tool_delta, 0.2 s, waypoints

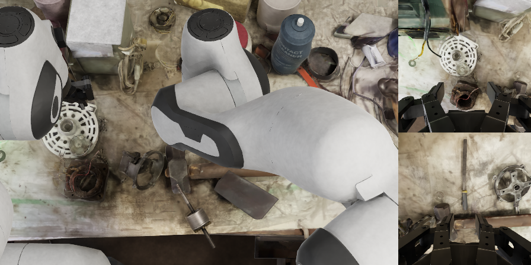R 12 1108 361, -1 99 -14, 100 0 -8, 34. L -255 1031 363, -1 100 0, 98 0 22, 64. Camera 1244, 0 96 29, 100 0 0

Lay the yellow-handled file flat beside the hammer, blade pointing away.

R501499500500500499501 L500500500500500500499
